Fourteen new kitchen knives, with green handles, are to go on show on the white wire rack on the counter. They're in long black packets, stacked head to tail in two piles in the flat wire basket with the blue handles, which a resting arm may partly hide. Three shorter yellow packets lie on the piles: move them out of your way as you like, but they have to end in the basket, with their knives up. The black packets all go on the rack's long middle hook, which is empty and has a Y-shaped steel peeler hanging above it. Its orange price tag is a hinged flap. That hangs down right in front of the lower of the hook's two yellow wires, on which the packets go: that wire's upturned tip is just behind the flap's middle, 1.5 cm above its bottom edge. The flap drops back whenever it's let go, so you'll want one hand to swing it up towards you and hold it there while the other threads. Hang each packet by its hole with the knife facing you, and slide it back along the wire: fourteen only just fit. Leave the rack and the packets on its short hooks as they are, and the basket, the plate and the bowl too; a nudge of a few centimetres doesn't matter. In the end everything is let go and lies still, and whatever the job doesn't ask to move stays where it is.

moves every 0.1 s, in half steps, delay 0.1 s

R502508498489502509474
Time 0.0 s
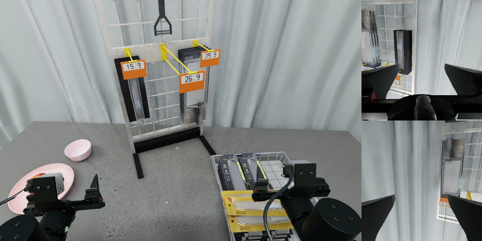C537 R561602332496507600400501496086 L432603324495510599400507494086

R504516498478504520474
R511524495462512537485
R513532493453518548500
R513538491447524551500
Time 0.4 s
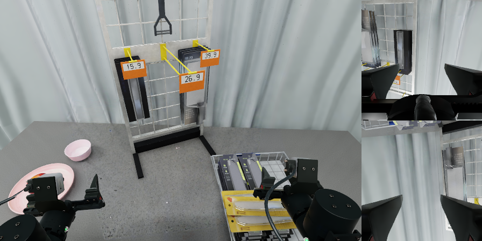C537 R562606331498524597401486501061 L432603324495510599400507494086

R513540489447528551500
R515538489447534551500
R515538489449536550500
R511538489449540548500
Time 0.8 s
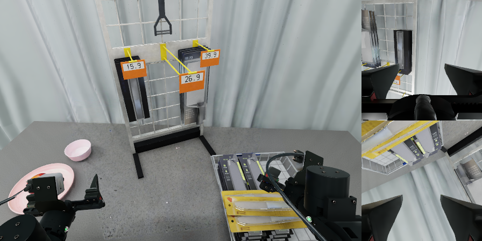C537 R565613329503556583412462528061 L432603324495510599400507494086

R509536487450542546500
R509534487452548542500
R509534487452550538500
R511534487451554534500
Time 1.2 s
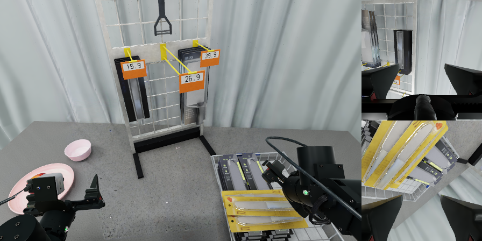C537 R567621327504580560436456563061 L432603324495510599400507494086

R513534487451556530500
R511534487451558526500
R511534485452558524500
R511540485450560520500
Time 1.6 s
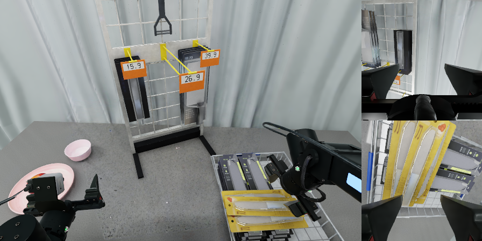C537 R569628325504595530470473591061 L432603324495510599400507494086

R512546483448560515500
R507560485463544509500
R503568488478526504500
R501544494492512501500
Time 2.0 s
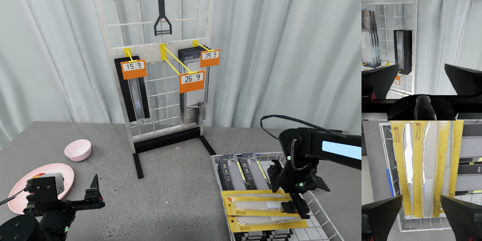C537 R571638323501600502501498600061 L432603324495510599400507494086

R500518496498506500500
R500502496
R501502494
R501502494
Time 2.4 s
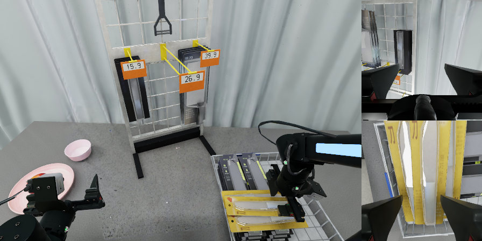C537 R571641323501600502504498600061 L432603324495510599400507494086

R501500494
R501500494
R501500494
hold
hold
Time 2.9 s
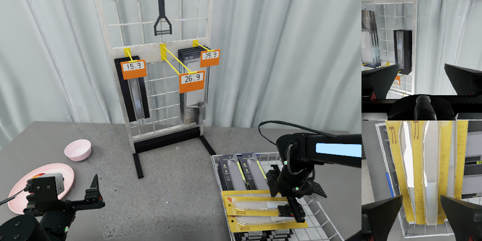C537 R571641323501600501505499600061 L432603324495510599400507494086

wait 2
R500506500
R500512500
R500512500
R502512502
R502514502
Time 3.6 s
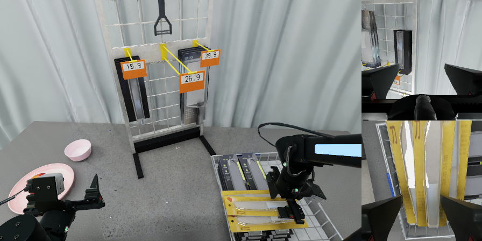C537 R571643322501600500505500600061 L432603324495510599400507494086

R502510502
R500510502
R500514502
R500510502
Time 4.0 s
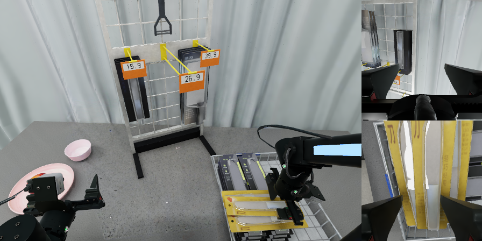C537 R571645322501600500505500600061 L432603324495510599400507494086

R500510502
R500514502
R500512502
R500512502
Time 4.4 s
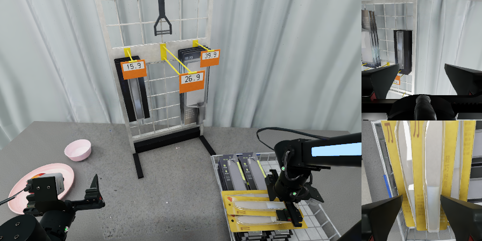C537 R571647322501600500505500600061 L432603324495510599400507494086

R500500500
hold
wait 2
R500498500
R500492500
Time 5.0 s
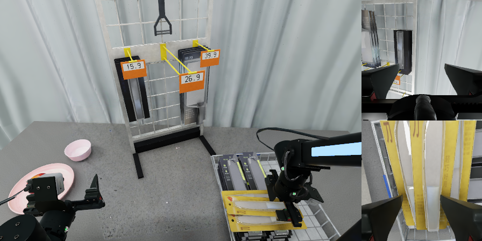C537 R571647322501600500505500600061 L432603324495510599400507494086

R500494500
R500496500
hold
hold
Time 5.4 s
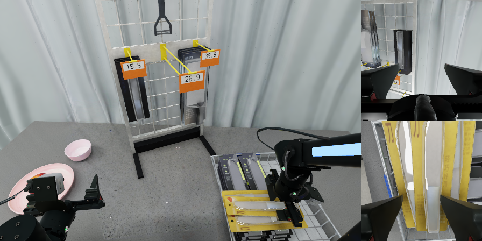C537 R571646322501600500505500600061 L432603324495510599400507494086

hold
hold
R500498500500500500460
R500498500500500500460
R500498500500500500460
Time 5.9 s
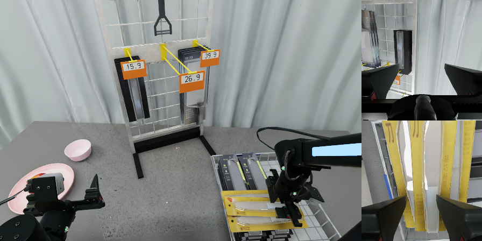C537 R571646322501600500505500600038 L432603324495510599400507494086

R500498504500500500472
R500498504500500500486
hold
hold
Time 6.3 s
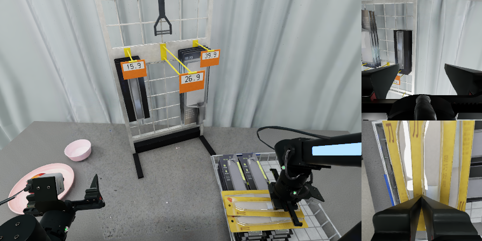C537 R571646322501600500505500600000 L432603324495510599400507494086

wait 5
R480494504500500500540
R459486506500500500540
R445488509500502500540
R445492509502504500539
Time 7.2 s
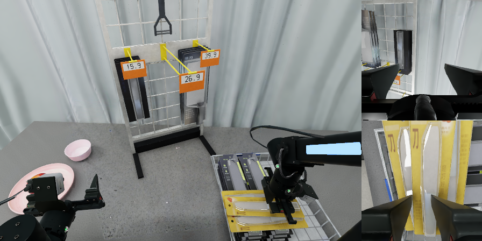C537 R566645323501600500503500600037 L432603324495510599400507494086

R445496509500504500526
R445496509500504500512
R443496509
R443496509
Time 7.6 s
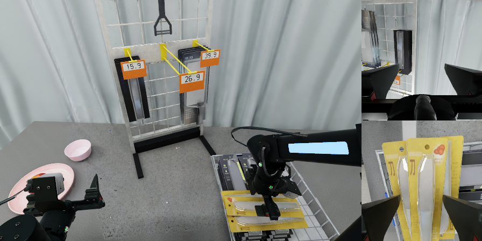C537 R555644325501600500503500600069 L432603324495510599400507494086

R467500505
R490500501
hold
hold
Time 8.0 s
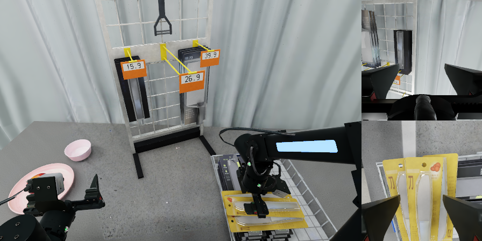C537 R549643326501600500504500600069 L432603324495510599400507494086

hold
R526502500500502500483
R550504499500502500483
R564506498500500500490
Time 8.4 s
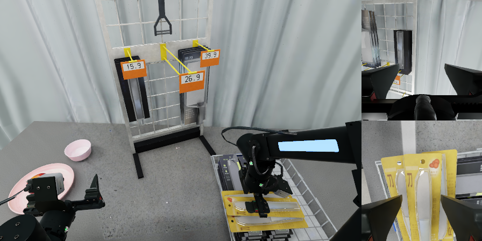C537 R552643327502600500507500600058 L432603324495510599400507494086

R562508498
R564508500
R564506500500498500500
R538504497
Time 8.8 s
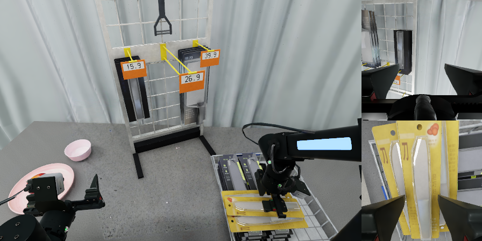C537 R564644327501600500508500600053 L432603324495510599400507494086

R512504497
hold
hold
hold
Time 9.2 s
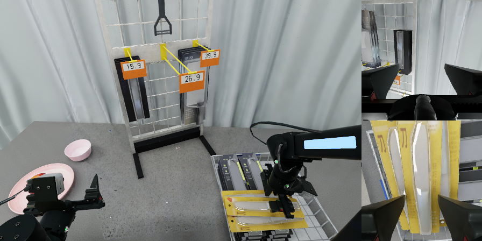C537 R568645326501600500508500600053 L432603324495510599400507494086

R500508500
R500514498
R500516500
R500516500
R500516500
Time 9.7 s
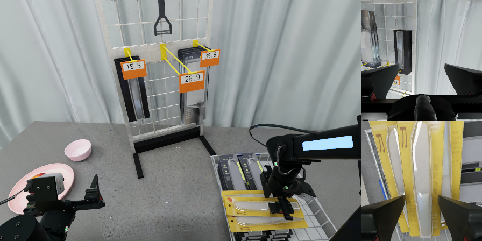C537 R568647326501600500507500600053 L432603324495510599400507494086

R500516500
R500516500
R500516500
R500516500
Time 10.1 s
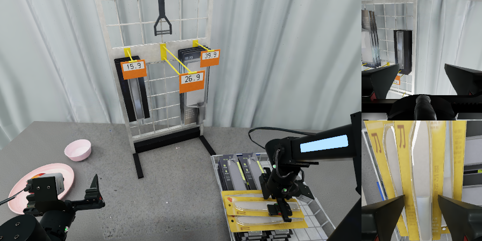C537 R568649326501600500507500600053 L432603324495510599400507494086

R500500500
R500500500
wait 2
R500496500
R500492500
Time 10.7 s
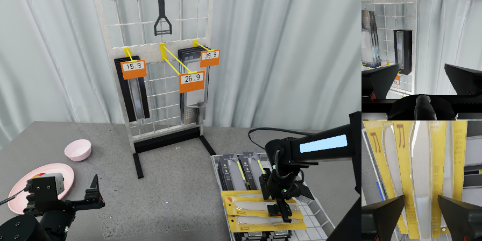C537 R568650326501600500507500600053 L432603324495510599400507494086

R500494500
R500496498
hold
hold
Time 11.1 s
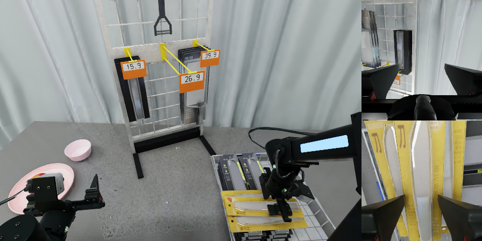C537 R568649326501600500507500600053 L432603324495510599400507494086

R500498498498500500460
R500498498498500500460
R500498500500500500461
R500498502500500500471
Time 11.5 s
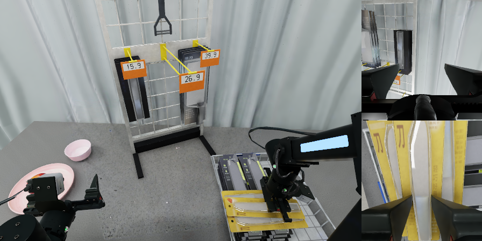C537 R568649326501600499507501600030 L432603324495510599400507494086

R500500502500500500471
R500500502500500500471
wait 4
R502474502
R504448502500496500490
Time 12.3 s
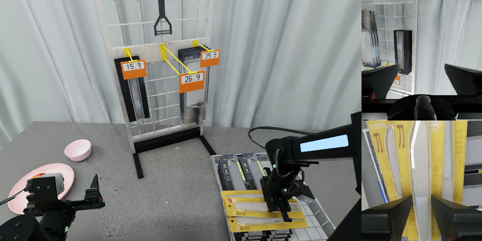C537 R568648326501600499507501600030 L432603324495510599400507494086

R524450518500468500490
R545468530498442500490
R556490541498428500490
R558500543498422500490
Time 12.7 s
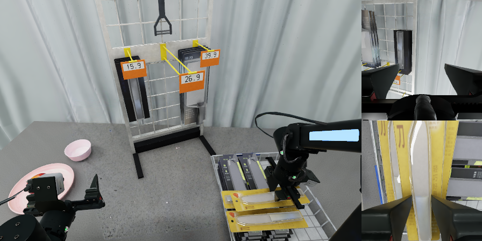C537 R573641332501600500486500599030 L432603324495510599400507494086

R558504543498420500490
R558504543500420500490
R558504545500420500490
R558504545500420500490
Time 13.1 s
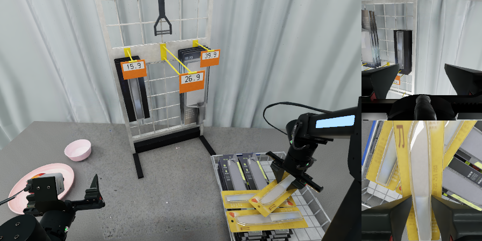C537 R584641341500600500442500582030 L432603324495510599400507494086

R556504545500420500490
R556504545500420500490
R556506545500420500490
R556510545500420500490
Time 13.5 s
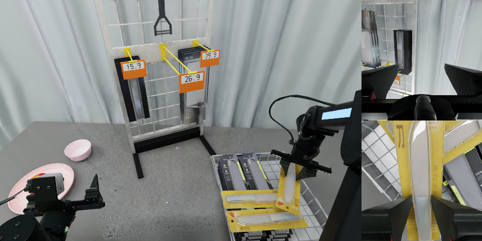C537 R596642350500600500411500546030 L432603324495510599400507494086

R554536543500422502490
R552562543500424502490
R533600529500448502490
R516624520502472500490
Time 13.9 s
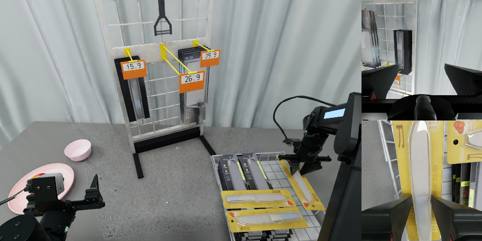C537 R606651358499600498400499502030 L432603324495510599400507494086

R503616510504490500490
R499598506
R499552506
R499522506
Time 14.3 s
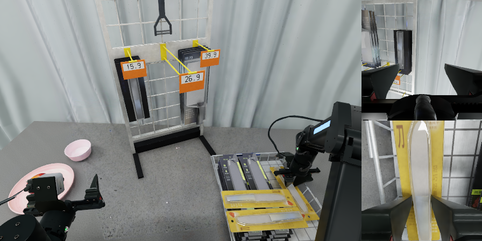C537 R607670359499600498400499494030 L432603324495510599400507494086

R500504504
R498504502
R498504502
R498504502
R498504500
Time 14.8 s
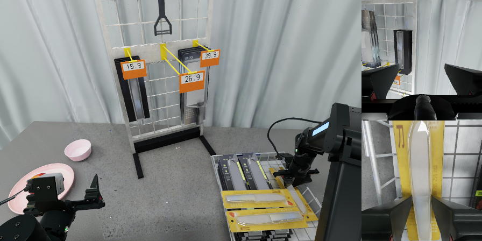C537 R607671359500600499400500494030 L432603324495510599400507494086

R496502500
R496502500
hold
R498508500
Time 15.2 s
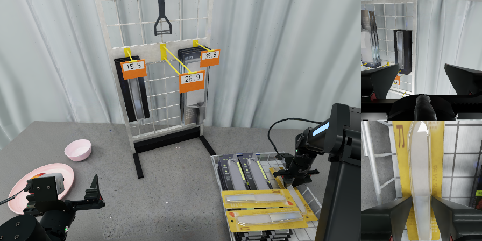C537 R607672359499600499400499494030 L432603324495510599400507494086

R498512500
R498516500
R500514500
R500514500
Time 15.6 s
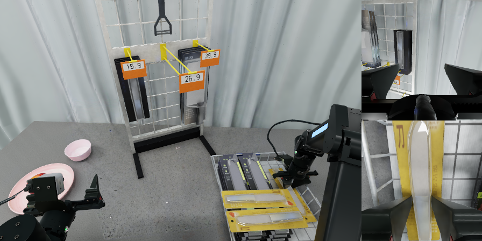C537 R607674359499600499400499494030 L432603324495510599400507494086

R500514500
R500516500
R500516500
R500500500
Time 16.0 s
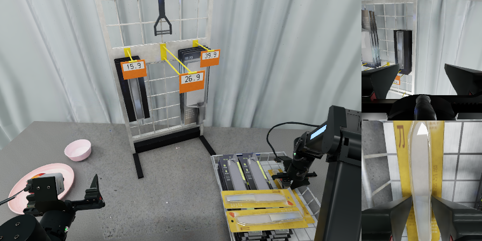C537 R607676359499600500400499494030 L432603324495510599400507494086

R500500500
R500500498
hold
R500500500500500500523
R500500500500500500523
R500500500500500500519
hold
